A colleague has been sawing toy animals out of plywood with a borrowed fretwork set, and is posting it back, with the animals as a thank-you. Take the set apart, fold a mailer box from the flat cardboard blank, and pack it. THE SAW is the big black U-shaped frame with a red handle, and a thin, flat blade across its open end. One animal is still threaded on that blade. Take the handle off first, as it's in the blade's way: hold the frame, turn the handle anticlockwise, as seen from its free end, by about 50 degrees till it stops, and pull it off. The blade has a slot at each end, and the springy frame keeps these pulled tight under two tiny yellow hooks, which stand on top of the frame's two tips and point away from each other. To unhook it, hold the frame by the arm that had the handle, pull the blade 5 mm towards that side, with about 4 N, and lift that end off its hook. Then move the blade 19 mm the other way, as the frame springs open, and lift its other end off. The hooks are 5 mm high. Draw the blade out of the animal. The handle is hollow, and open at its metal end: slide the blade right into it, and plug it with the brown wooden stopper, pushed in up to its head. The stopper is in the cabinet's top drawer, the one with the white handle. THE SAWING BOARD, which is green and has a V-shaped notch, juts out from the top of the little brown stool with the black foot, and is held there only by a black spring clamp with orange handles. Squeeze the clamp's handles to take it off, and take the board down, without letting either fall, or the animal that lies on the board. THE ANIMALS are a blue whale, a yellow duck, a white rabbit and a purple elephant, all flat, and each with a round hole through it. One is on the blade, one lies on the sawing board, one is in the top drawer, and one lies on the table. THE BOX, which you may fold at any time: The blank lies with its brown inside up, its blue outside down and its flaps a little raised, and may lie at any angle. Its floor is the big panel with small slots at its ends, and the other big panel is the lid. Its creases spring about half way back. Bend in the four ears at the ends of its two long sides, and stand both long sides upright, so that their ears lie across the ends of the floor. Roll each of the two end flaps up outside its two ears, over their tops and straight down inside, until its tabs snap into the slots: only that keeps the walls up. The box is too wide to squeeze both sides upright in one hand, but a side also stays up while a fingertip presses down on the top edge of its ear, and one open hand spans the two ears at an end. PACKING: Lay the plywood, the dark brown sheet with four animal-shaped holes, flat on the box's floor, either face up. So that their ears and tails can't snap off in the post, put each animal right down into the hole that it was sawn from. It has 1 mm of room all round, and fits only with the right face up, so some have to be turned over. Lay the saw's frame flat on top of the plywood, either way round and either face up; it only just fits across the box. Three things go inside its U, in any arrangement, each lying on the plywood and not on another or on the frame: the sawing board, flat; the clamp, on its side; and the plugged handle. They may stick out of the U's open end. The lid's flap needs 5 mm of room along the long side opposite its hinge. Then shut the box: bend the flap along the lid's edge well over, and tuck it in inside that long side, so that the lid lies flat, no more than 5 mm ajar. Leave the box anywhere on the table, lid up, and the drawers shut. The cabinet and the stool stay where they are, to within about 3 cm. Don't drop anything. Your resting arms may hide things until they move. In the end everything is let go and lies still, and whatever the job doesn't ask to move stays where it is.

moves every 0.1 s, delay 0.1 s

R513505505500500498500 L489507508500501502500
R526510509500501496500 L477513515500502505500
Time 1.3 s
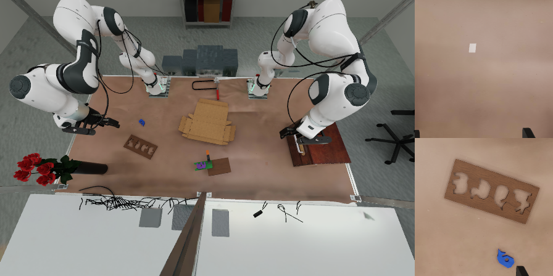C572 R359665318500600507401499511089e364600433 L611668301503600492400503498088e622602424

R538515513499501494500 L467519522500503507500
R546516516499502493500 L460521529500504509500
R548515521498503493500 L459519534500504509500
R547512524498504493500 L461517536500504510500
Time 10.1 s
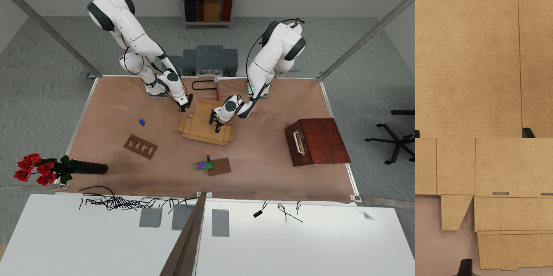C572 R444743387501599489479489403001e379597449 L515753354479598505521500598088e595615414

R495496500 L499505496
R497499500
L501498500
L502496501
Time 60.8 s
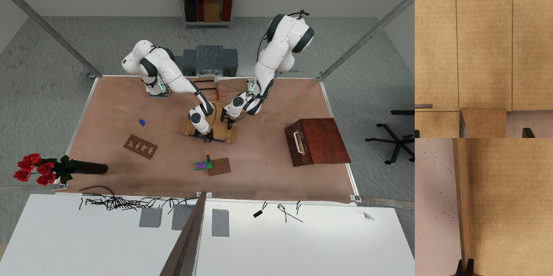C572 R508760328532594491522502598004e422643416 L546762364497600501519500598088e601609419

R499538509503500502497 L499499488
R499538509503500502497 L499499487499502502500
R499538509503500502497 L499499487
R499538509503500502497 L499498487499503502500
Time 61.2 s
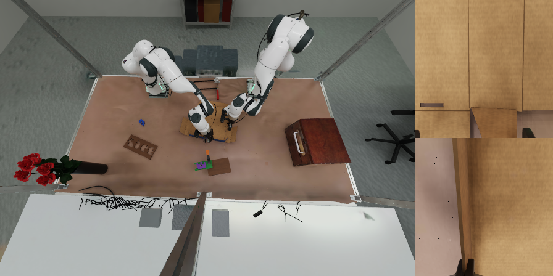C572 R508760328532594491522502598004e422643416 L545761361496600500518501598088e601609419

R499538509503500502497 L499497488499503501500
R499538509503499502497 L499496487498503501500
R499538509503499502497 L499494484497503502500
R499538509503499502497 L498493481497502502500
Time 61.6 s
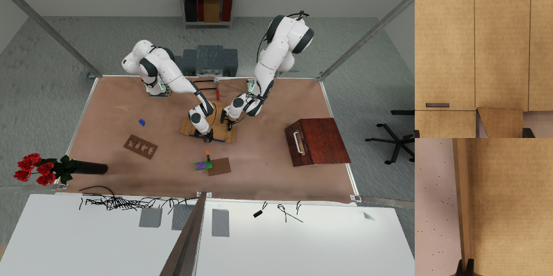C572 R508760327532594491522502598004e422644416 L545761360496600499519501598088e601610419

R499538509503499502497 L497491479496502502500
R499538510503499502497 L497490477495502503500
R499538511503499502497 L496489476495502503500
R500538511503499502497 L495490478495501503500
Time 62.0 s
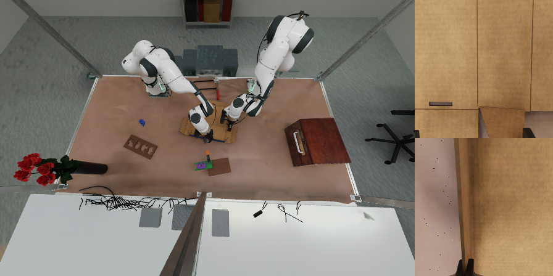C572 R508760327532594491522502597004e422644416 L545760358496600498519502598088e601610418

R500538512503499502497 L495491480495501503500
R500538513503499502497 L495491482496501503500
R500538513503499502497 L495492484496501503500
R500538513503499502497 L495493485496501503500
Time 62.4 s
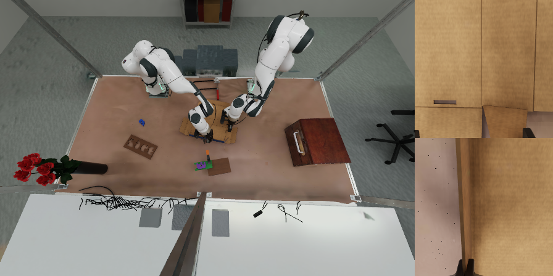C572 R508760327532594491522502597004e422644416 L545759357496600497520503598088e601610419

R500538513503499502497 L495493485496501503500
R500538513503499502497 L495493485497501503500
R500538513503499502497 L495493485497501503500
R500538513503499502497 L495493485497501503500
R500538513503499502497 L495493485497501503500
R500538513503499502497 L495491484496501503500
R500538513503499502497 L495490482496502503500
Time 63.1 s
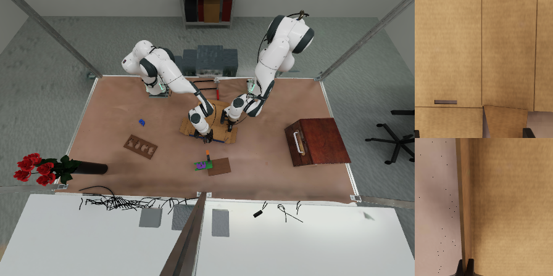C572 R508760327532594491522502597004e422644416 L545759357496600497520504598088e601610419

R500538513503499502497 L495489480495503503500
R500538513503499502497 L495488479495503503500
R500538513503499502497 L495489479495503504500
R500538513503499502497 L495490479496502504500
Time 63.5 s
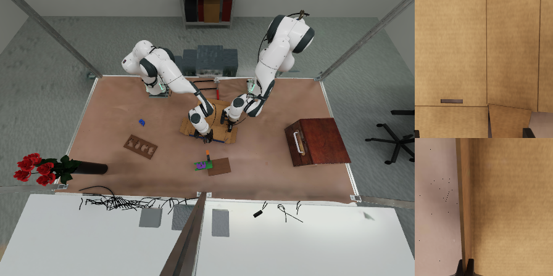C572 R508760327532594491522502597004e422644416 L545758355496600496521505598088e601609419

R500538513503499502497 L495492480496502503500
R500538513503499502497 L495493480496502503500
R500538513503499502497 L496495483497503503500
R500538513503499502497 L497497487497503503500
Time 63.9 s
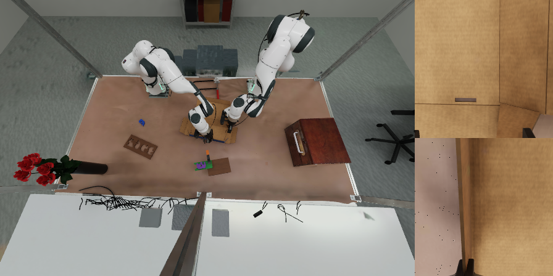C572 R508760327532594491522502597004e422644416 L543756351495600493520508598088e601609419

R500538513503499502497 L498499490498503502500
R500538513503499502497 L499500492498503502500
R500538513503499502497 L499500492498502502500
R500538513503499502497 L499500493498502502500
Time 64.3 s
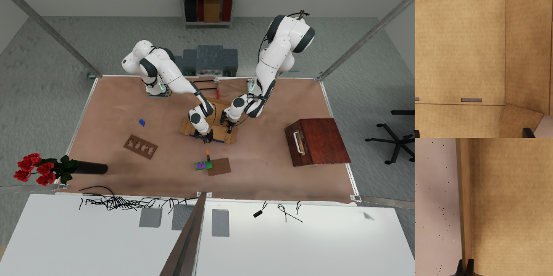C572 R508760327532594491522502597004e422644416 L543755351495600493521508597088e601609419

R500538513503499502497 L500501494499502502500
R500538513503499502497 L500501495
R500538513503499502497 L500501496
R500538513503499502497 L500502496
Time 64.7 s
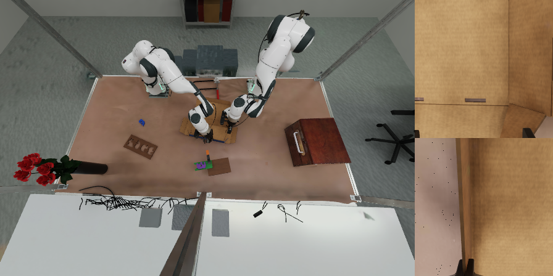C572 R508760327532594491522502597004e422644416 L543755350494599492521510597088e601609419

R500538513503499502497 L501502498
R500538513503499502497 L501502499
R500538513503499502497 L501502500
R500538513503499502497 L500502500
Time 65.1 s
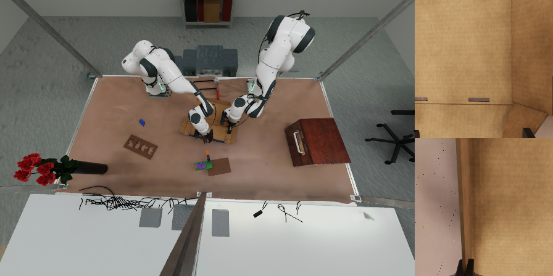C572 R508760327532594491522502597004e422644416 L543755349493599491522510597088e602609418

R500538513503499502497 L500502501
R500538513503499502497 L500502501
R500538513503499502497 L500502501
R500538513503499502497 L499502501
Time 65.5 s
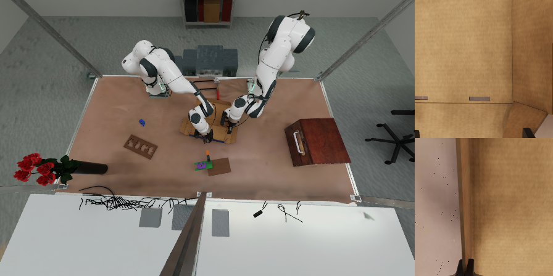C572 R508760327532594491522502597004e422644416 L543755349493599491522510597088e602609418

R500538513503499502497 L499501502
R500538513503499502497 L498501502
R500538513503499502497 L498501502
R500538513503499502497 L498501502
R500538513503499502497 L497501498
R500538513503499502497 L497501493
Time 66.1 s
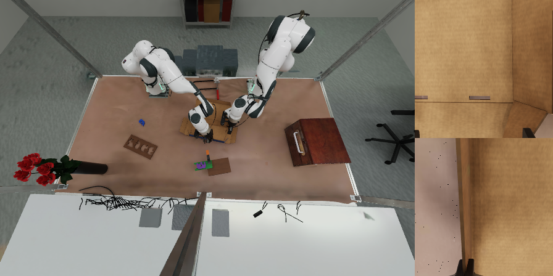C572 R508760327532594491522502597004e422644416 L543755349493599491523510597088e602610418

R500538513503499502497 L496502489
R500538513503499502497 L495502487
R500538513503499502497 L495503487
R500538513503499502497 L495504488
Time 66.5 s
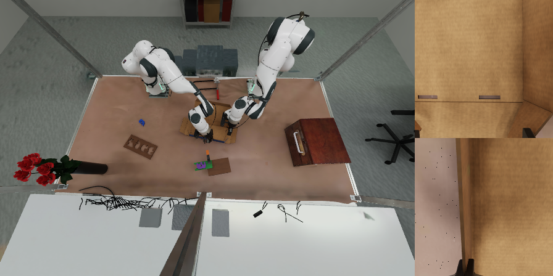C572 R508760327532594491522502597004e422644416 L543755345492599490523511597088e601611417

R500538513503499502497 L495505489
R500538513503499502497 L495505491
R500538513503499502497 L496506492
R500538513503499502497 L496506494
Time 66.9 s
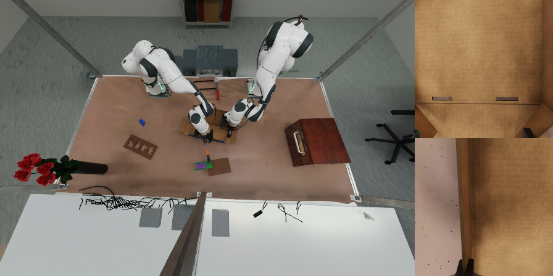C572 R508760327532594491522502597004e422644416 L542756340492599490523512597088e601613414

R500538513503499502497 L497506497
R500538513503499502497 L499505500
R500538513503499502497 L500504503
R500538513503499502497 L501505507505500498500
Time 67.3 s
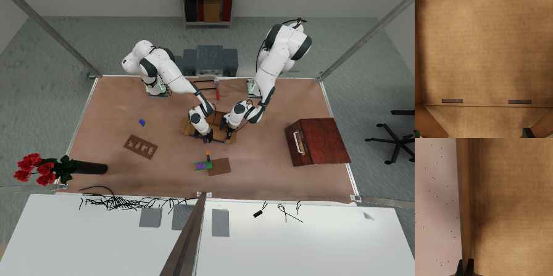C572 R508760327532594491522502597004e422644416 L541757338491599489522512597088e600614412

R500538513503499502497 L501506509508500497500
R500538513503499502497 L501507511511500496500
R500538513503499502497 L500508513513500497500
R500538513503499502497 L498507512510500498500
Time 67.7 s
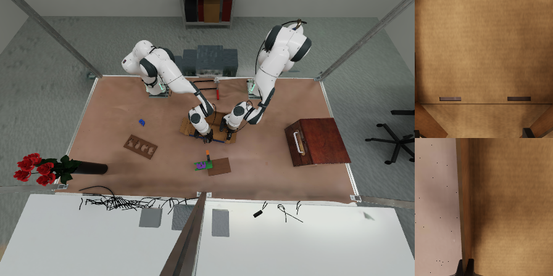C572 R508760327532594491522502597004e422644416 L542758338494600494523507597088e600615410

R500538513503499502497 L497506512508499499500
R500538513503499502497 L498504512506499499500
R500538513503499502497 L497504513505499500500
R500538513503499502497 L497505513505499500500
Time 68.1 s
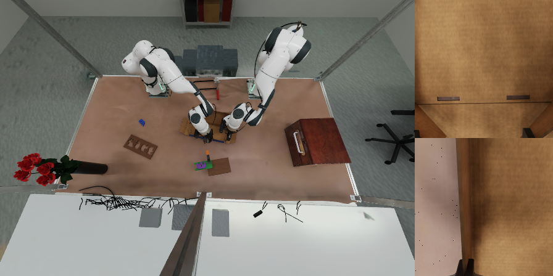C572 R508760327532594491522502597004e422644416 L542759337495600498523504597088e600617409

R500538513503499502497 L497505513505499500500
R500538513503499502497 L497505513505499500500
R500538513503499502497 L497505513505499500500
R500538513503499502497 L497505513505499500500
R500538513503499502497 L497505513505499500500
R500538513503499502497 L497505515505499500500
R500538513503499502497 L496506517505499500500
R500533512503499502497 L496506518504499500500
R501529510503499502497 L496507520504499500500
R501524509503499502497 L495507521504499500500
R501519507503499502497 L495508523504499500500
R501515506503499502497 L495508523504499500500
R501510504503499502497 L495508523504499500500
R502505503503499502497 L495508523504499500500
R502501501503499502497 L495508523504499499500
R502501501503499502497 L495508523504499499500
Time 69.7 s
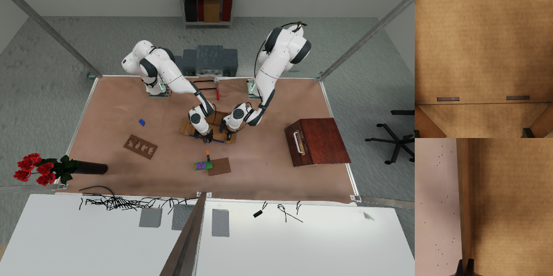C572 R508760327532594491522502598004e422644415 L542759337495600498523503597088e600617409

R502501501503499502497 L496508523504499499500
R502502501502500502527 L496508523504499499500
R502502501502500502527 L496508522504499499500
R502502501501500501527 L496508522504499499500
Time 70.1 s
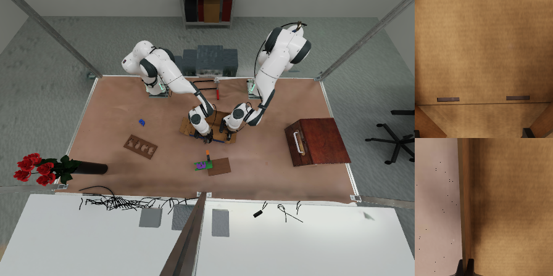C572 R508760327532595493521500598010e422644415 L541759337495600498523503597088e600617409

R501502500501500501514 L496508522504499499500
R500503499 L496508522504499499500
R500503499 L496508522504499499500
R500502499 L496508522504499499500
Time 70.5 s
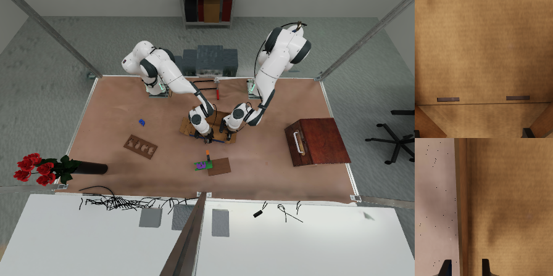C572 R508760327531595494521499598031e422645415 L541759337495600498523503597088e600617409

L496508522504499499500
L496508522504499499500
L496508522504499499500
L496508522504499499500
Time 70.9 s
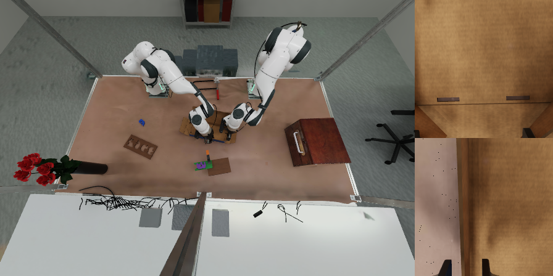C572 R508761327531595494521500598031e422646415 L541759337495600498523503597088e600617409

L496508522504499499500
L496508522504499499500
L496508522504499499500
R499484500 L496508522504499499500
R499469500 L496508522504499499500
R499469501 L496508522504499499500
R496460505500499501500 L496508522504499499500
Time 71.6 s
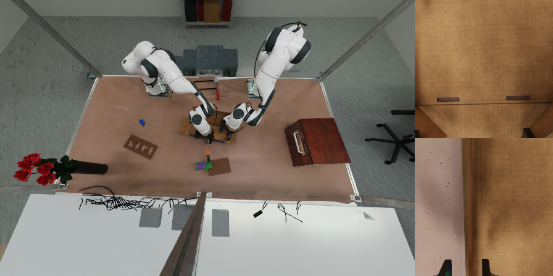C572 R509757325531595493522500598031e422644416 L541759337495600498523503597088e600617409

R493456508500497501500 L496508522504499499500
R483462515498491501500 L496508522504499499500
R473469522496486502500 L496508522504499499500
R462480531494480502500 L496508522504499499500
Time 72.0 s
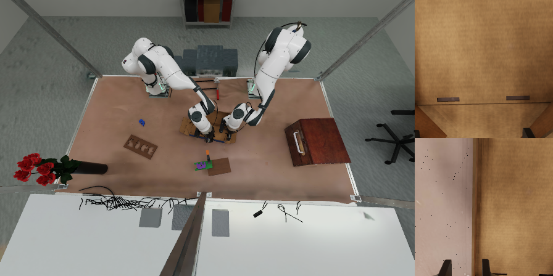C572 R509747325532595493518502598031e420639417 L541759337495600498523503597088e600617409

R457487536492476502500 L496508522504499499500
R455490540491473502500 L496508522504499499500
R455491543490472501500 L496508522504499499500
R455490543490471501470 L496508522504499499500
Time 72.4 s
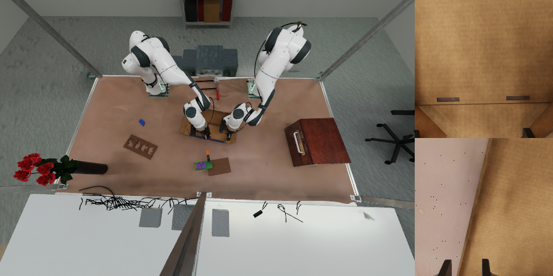C572 R500745331531595492497509600031e415629421 L541759337495600498523503597088e600617409

R454489543490471500470 L496508522504499499500
R454488542490471501471 L496508522504499499500
R454487541490471500487 L496508522504499499500
R455486541490471500500 L496508522504499499500
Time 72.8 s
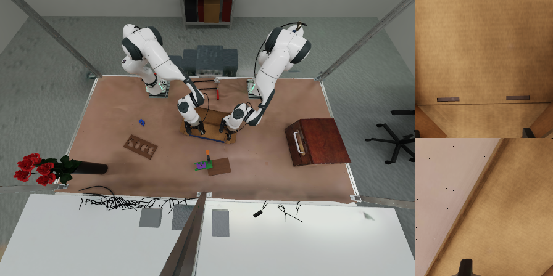C572 R488745341532595492468519593001e407619424 L541759337495600498523503597088e600617409

R455486541490471500500 L496508522504499499500
R456486541489471500500 L496508522504499499500
R457486541489472500500 L496508522504499499500
R457487541489472499500 L496508522504499499500
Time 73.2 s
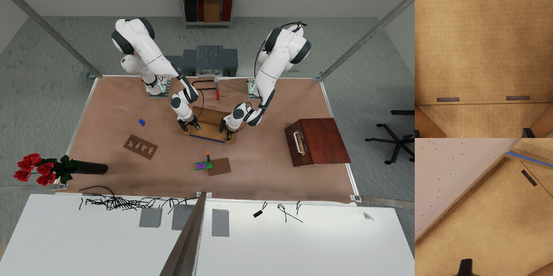C572 R478744348532594492446525581001e400613427 L541759337495600498523503597088e600617409

R457487541489472499500 L496508522504499499500
R456487540489472500500 L496508522504499499500
R456486539488472500500 L496508522504499499500
R466487531491480500500 L496508522504499499500
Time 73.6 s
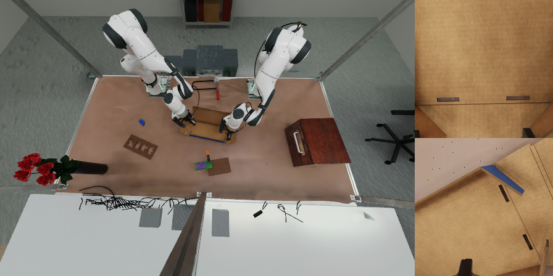C572 R467743357534594493425532558001e392606431 L541759337495600498523503597088e600617409

R469487529491481500500 L496508522504499499500
R471488527491482500500 L496508522504499499500
R472489526491483500500 L496508522504499499500
R476490521493487500500 L496508522504499499500
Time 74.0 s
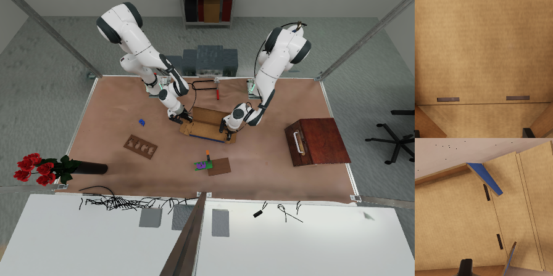C572 R461742363535593494416535542001e387603435 L541759337495600498523503597088e600617409

R478490519493489500500 L496508522504499499500
R480490517494490500500 L496508522504499499500
R481490516494490499500 L496508522504499499500
R481491515494491500500 L496508522504499499500
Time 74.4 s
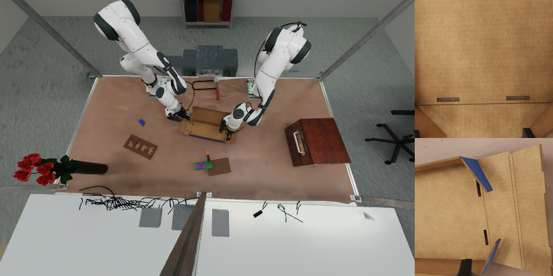C572 R457741366536593494413535535001e385601438 L541759337495600498523503597088e600617409

R482491515494491500500 L496508522504499499500
R482491515494491500500 L496508522504499499500
R483490515494492500500 L496508522504499499500
R484490514495493500500 L496508522504499499500
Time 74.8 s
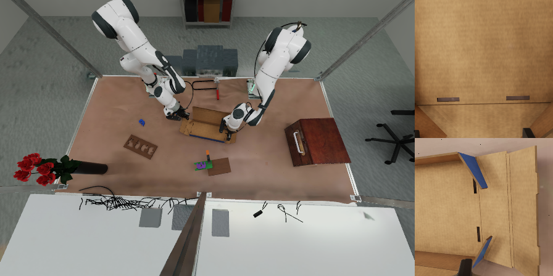C572 R454741368536593494411536527001e383600440 L541759337495600498523503597088e600617409

R486491512495495500500 L496508522504499499500
R488491510496496499500 L496508522504499499500
R489492509496497499500 L496508522504499499500
R490492508496497500500 L496508522504499499500
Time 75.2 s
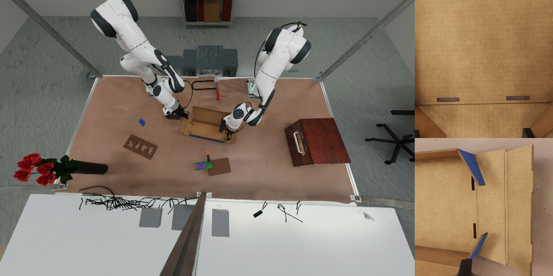C572 R453741369536593494410537525001e383600441 L541759337495600498523503597088e600617409

R490493507497497500500 L496508522504499499500
R490493507497497500500 L496508522504499499500
R491493507497498500500 L496508522504499499500
R493494505 L496508522504499499500
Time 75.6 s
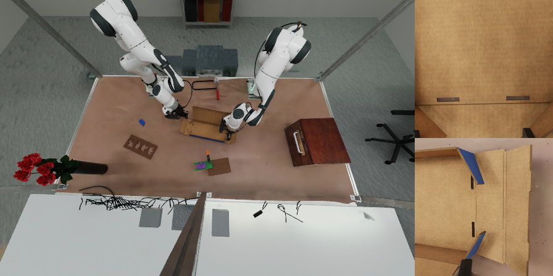C572 R452740370537593494410537522001e382599442 L541759337495600498523503597088e600617409

R497496503 L496508522504499499500
R500498501 L496508522504499499500
L496508522504499499500
R502502498 L496508522504499499500
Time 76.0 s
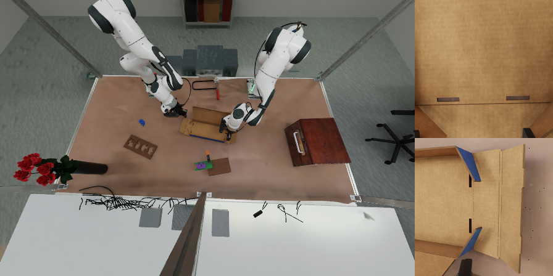C572 R450738372537593492410538521001e380598445 L541759337495600498523503597088e600617409

R502503498 L496508522504499499500
R502503498 L496508522504499499500
R502503498 L496508522504499499500
R502503498 L496508522504499499500
R502503498 L496508522504499499500
R502503498 L496508522504499499500
R502503498 L496508522504499499500
R502503498 L496508522504499499500
R502503498 L496508522504499499500
R502503498 L496508522504499499500
R501502498 L496508522504499499500
L496508522504499499500
